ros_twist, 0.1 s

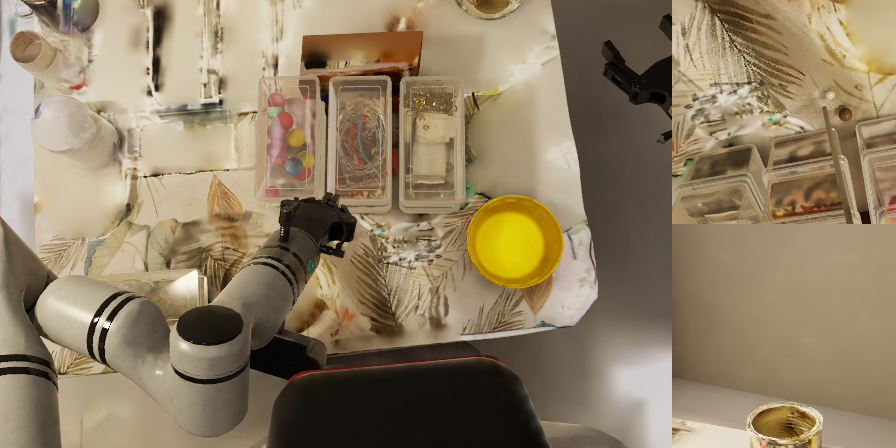R 419 -321 212, 92 27 -29, 29 -96 1, 64. L 295 41 155, 51 -24 -82, 38 93 -4, 4. Camera 147 -17 866, 17 7 -98, -10 -99 -9

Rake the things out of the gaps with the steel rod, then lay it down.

right_twist: {linear: {x: 0.000, y: 0.000, z: 0.000}, angular: {x: 0.00, y: 0.00, z: 0.00}}
right_gripper: {position: 0.064}
left_twist: {linear: {x: -0.022, y: -0.125, z: 0.000}, angular: {x: 0.14, y: -0.02, z: -0.54}}
left_gripper: {position: 0.000}
